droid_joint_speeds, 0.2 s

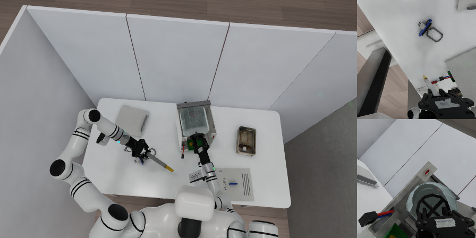R joints -4 125 -136 -65 36 -39 -70, 420 -50 177, 94 35 0, 25 -65 72, 40. L joints -42 -63 -71 -66 63 -96 274, 295 199 262, -19 -61 -77, 95 -30 0, 21. Camera 34 44 1269, 41 2 -91, 9 -100 2

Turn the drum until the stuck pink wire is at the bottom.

[0.09, 0.03, 0.03, 0.08, 0.04, 0.00, -0.01, 0.34, 0.00, 0.00, 0.00, 0.00, 0.00, 0.00, 0.00, 1.00]
